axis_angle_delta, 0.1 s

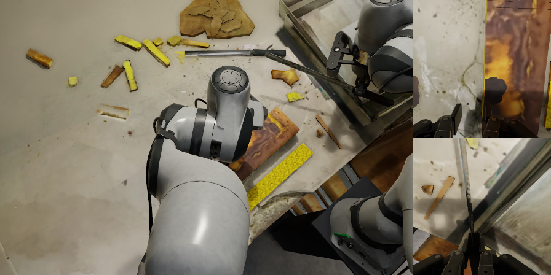R 280 -539 137, -25 -15 -96, 51 -86 0, 17. L 411 -142 89, -4 0 -100, -100 -8 4, 37. Camera 233 58 943, 24 -19 -95, -61 -79 0

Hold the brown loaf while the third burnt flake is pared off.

right position: 0.0 0.0 0.0; rotation: 0.97 -0.25 -0.04 0.1; gripper: 0.0
left position: -1.8 -0.2 0.2; rotation: -0.03 -0.90 -0.43 2.2; gripper: 3.6
